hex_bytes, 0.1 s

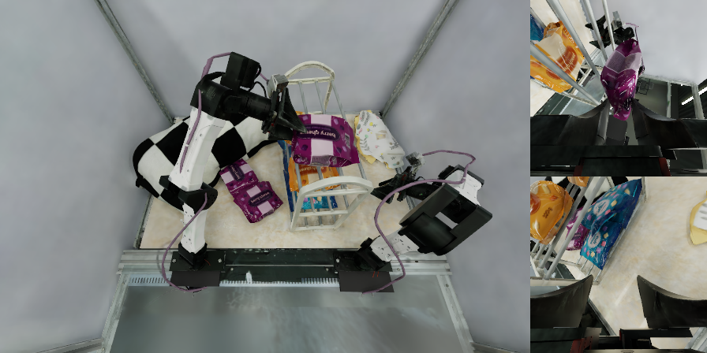R 383 701 347, -69 38 61, 72 46 52, 90. L 68 417 364, 93 35 -12, 34 -93 -12, 40. Camera 856, -3 87 49, 100 4 0

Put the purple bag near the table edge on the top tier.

8008008008008008000117AE78F8378217E87C2FFF
